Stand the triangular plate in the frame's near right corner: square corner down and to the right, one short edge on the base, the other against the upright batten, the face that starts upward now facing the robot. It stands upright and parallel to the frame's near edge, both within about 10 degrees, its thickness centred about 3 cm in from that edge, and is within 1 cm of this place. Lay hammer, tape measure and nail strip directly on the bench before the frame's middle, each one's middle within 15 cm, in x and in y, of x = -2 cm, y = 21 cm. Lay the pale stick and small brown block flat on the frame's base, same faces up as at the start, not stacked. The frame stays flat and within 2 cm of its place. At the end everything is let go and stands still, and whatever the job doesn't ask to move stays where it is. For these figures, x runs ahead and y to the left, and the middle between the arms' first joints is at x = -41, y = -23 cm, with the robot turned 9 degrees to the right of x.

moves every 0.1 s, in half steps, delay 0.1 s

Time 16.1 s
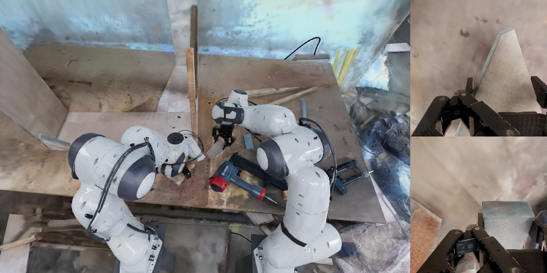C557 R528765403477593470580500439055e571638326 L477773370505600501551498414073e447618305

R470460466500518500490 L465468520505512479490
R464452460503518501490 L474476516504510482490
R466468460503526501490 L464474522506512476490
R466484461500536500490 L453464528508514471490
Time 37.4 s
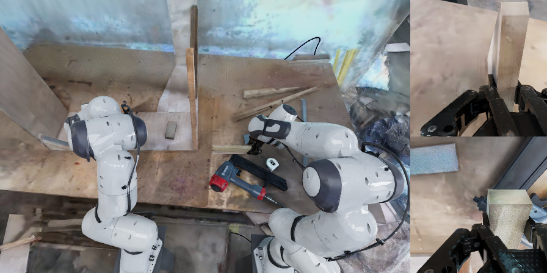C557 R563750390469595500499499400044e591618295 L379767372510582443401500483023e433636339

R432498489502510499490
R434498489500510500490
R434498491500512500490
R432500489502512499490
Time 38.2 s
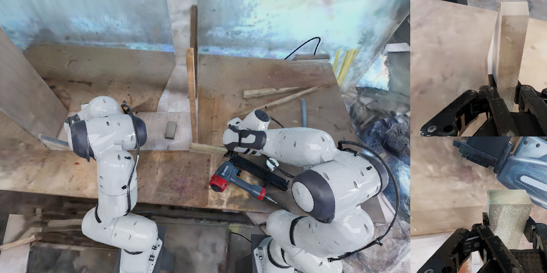C557 R533749385469595505483500401044e583618293 L379767372510582443401500483023e433636339

R433502487499512498490
R433500491502512499490
R434500491502510499490e490504512
R434502489500510500490
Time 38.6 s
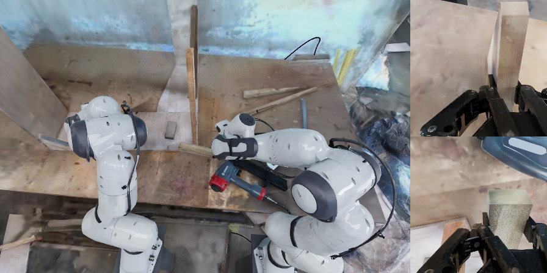C557 R519749382470595507476500403044e582618295 L379767372510582443401500483023e433636339

R433500491500512500490
R434502495502512499490
R434502495502510499490
R430502495502510499490
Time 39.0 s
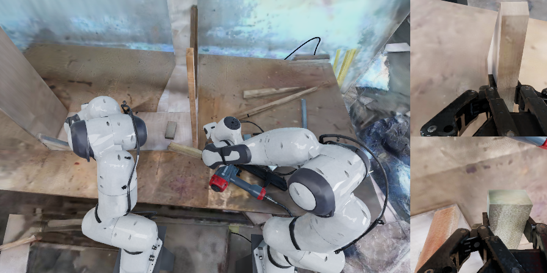C557 R504749380471595509468499405044e579620299 L379767372510582443401500483023e433636339

R433502498500512500490
R432502500500512500490
R432502500502510499490
R431504505502510499490
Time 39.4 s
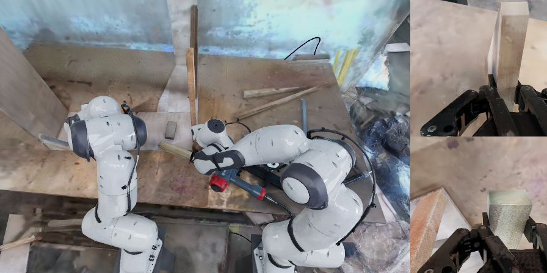C557 R489749379472595511460499408044e576623304 L379767372510582443401500483023e433636339

R431506509502510499490
R430506513500510500490
R432506519500512500490
R432504524502512499490
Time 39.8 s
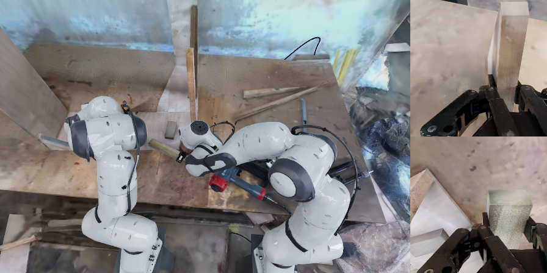C557 R475750380472595514453499412044e569627310 L379767372510582443401500483023e433636339

R435506527502510499490
R437510530500510500490
R439510538500510500490
R440510540501510497490
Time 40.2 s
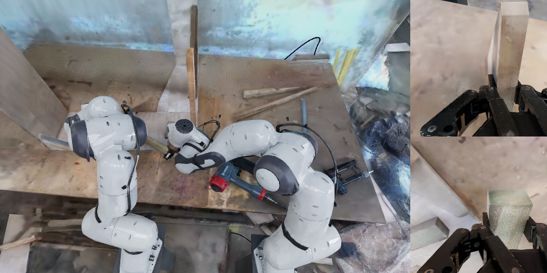C557 R461752385473595516446499416044e561633316 L379767372510582443401500483023e433636339

R441512542501510497490
R442514545502510499490
R446516550502510499490
R451518551500510500490
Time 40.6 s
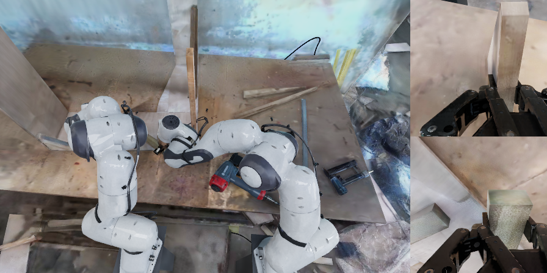C557 R450755394475595518440499420044e553643322 L379767372510582443401500483023e433636339

R451518551500510500490
R454518554502510499490
R457526555502510499490
R458528554502510499490
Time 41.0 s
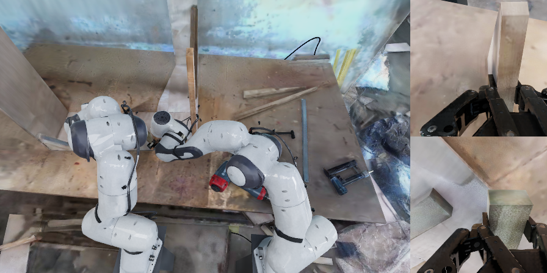C557 R441760404477595520434499425044e545655327 L379767372510582443401500483023e433636339

R461530555500510500490
R469534548500506500490
R473534536
R480530527502502499490
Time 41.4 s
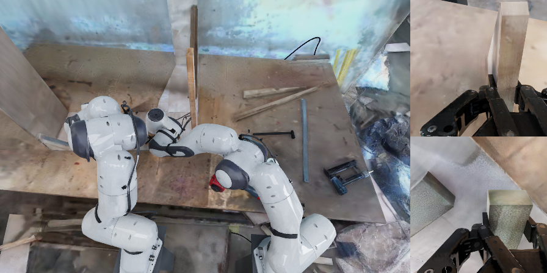C557 R434767415478595521429499429044e538670330 L379767372510582443401500483023e433636339

R483522523
R485516516
R489508511
R493508505
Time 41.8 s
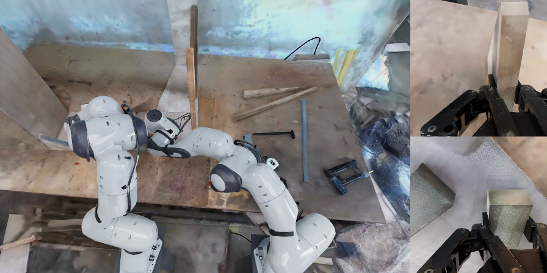C557 R432772419479595522428500430044e534680331 L379767372510582443401500483023e433636339

R494508502
R494512500
R494512502
R494512500
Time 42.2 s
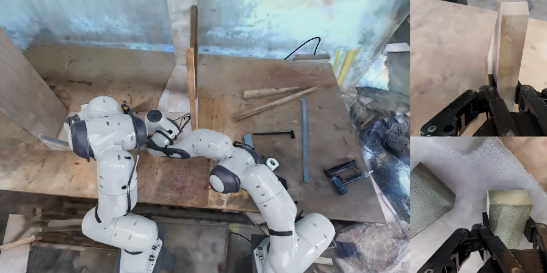C557 R432775420479595522428500430044e534683331 L379767372510582443401500483023e433636339

R494512500
R494508500
R496504500
R497504497
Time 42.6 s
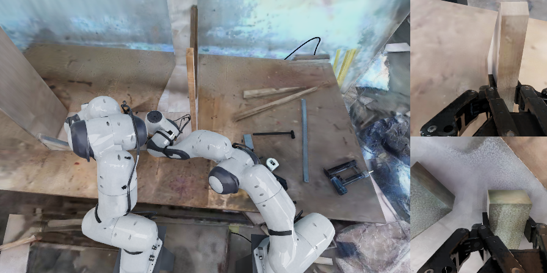C557 R431776421479595522428500430044e533685331 L379767372510582443401500483023e433636339

R499504496500500500518
R499504496500500500518
R499504496500498500518
R497500497500498500511
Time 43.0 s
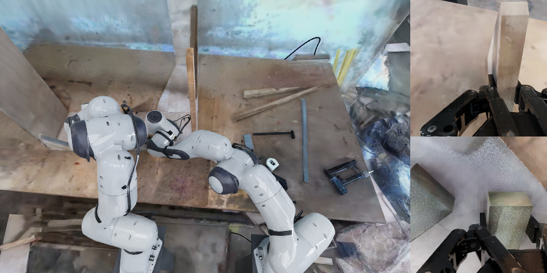C557 R431777420479595522428500430055e533685331 L379767372510582443401500483023e433636339

R497496499
hold
hold
hold
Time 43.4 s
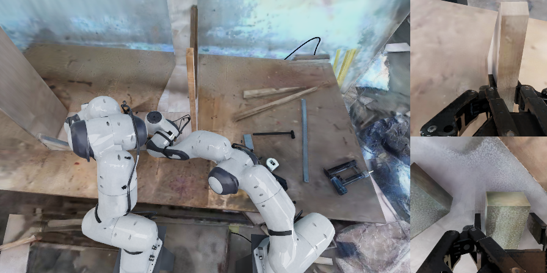C557 R431777420479595522429500430062e533685331 L379767372510582443401500483023e433636339

hold
R503488497 L505486502
R506476493 L510474505
R522466474 L533460513500490500490
R536464459 L550456520498482501490
R543466450 L559462525499482498490
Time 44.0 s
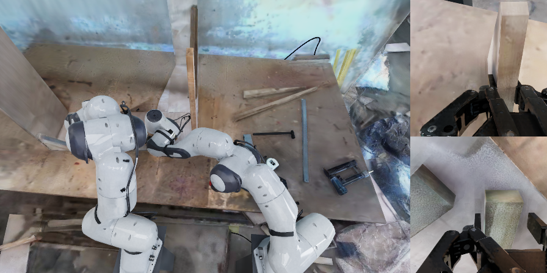C557 R434772417479595521429500430062e535677331 L384763374512582444402500479023e434634337

R547472448501500502481 L556474524500478500490
R546482446501500502481 L553480521500474500490
R548486446501500502484 L550482520499474498490
R549486449500500500494 L555482522499474498490
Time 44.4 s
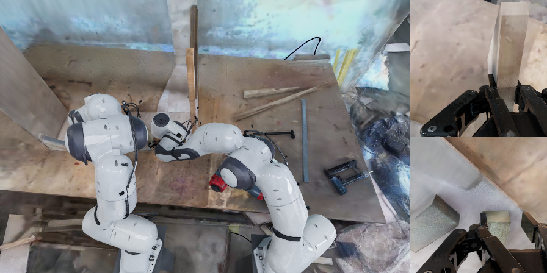C557 R443766407479595521429500430045e542658328 L395758379521582447407500463023e435632334

R552486451 L556484524498472501490
R552488451 L555486522500472500490
R554490452 L553488523499474498490
R557490453 L555488522499474498490
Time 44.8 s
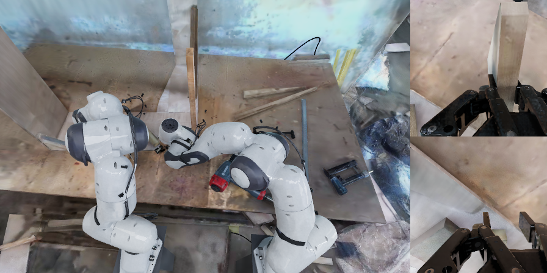C557 R454763397479595521429500430042e549646323 L407756385531582452416500445023e436631333

R556490455 L555488522500474500490
R557492459 L556488524500472500490
R559492463 L555490522500472500490
R562492466 L553494521500474500490
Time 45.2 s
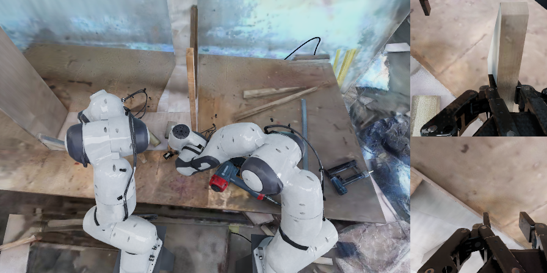C557 R466762389479595521428500430042e556636317 L418755390540582459429500430023e437630331

R565492473 L555494522500474500490
R567492479 L555492522500472500490
R566494483 L553492523502472499490
R566494494 L555492522502474499490
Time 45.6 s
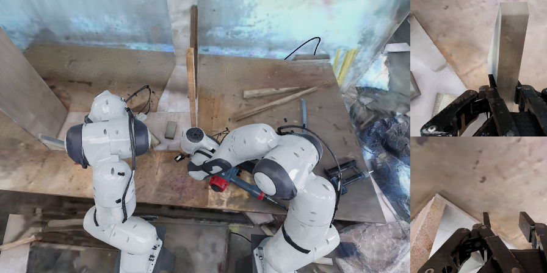C557 R480760385479595522428500430042e563630312 L430754395547582468444499417023e438628329

R565494501 L557492521500474500490
R566492509 L553492523500474500490
R563494513 L553492523500474500490
R561494520 L553494521499472498490
